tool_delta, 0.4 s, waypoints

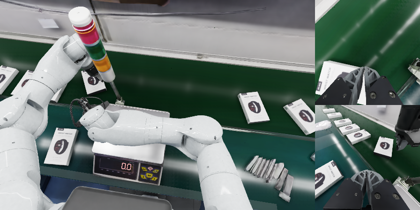R -295 680 304, -47 71 53, 75 0 67, 0. L -281 735 510, 18 98 13, 60 0 -80, 0. Camera 791, 0 90 44, 100 0 0

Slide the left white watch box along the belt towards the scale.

R500500500500500500501 L494499536499499501500
